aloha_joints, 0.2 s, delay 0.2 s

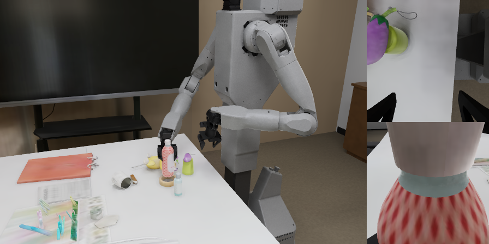R joints -19 -32 64 75 -31 21 28, 461 50 148, 26 95 -18, 96 -27 -1, 60. L joints -21 26 -30 -121 -59 33 78, 233 51 180, -1 -31 -95, -100 3 0, 69. Torso joints -100. Base. Camera 973 1538 929, -35 -87 -34, -93 37 0
[-0.374, 0.445, -0.520, -2.118, -1.035, 0.583, 1.354, 0.76, -0.335, -0.563, 1.126, 1.313, -0.543, 0.370, 0.485, 0.67, -0.100, 0.000, 0.000, 0.000]

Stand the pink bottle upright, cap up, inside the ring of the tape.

[-0.374, 0.445, -0.520, -2.118, -1.035, 0.583, 1.354, 0.78, -0.335, -0.517, 1.137, 1.211, -0.536, 0.424, 0.504, 0.22, -0.100, 0.000, 0.000, -0.001]
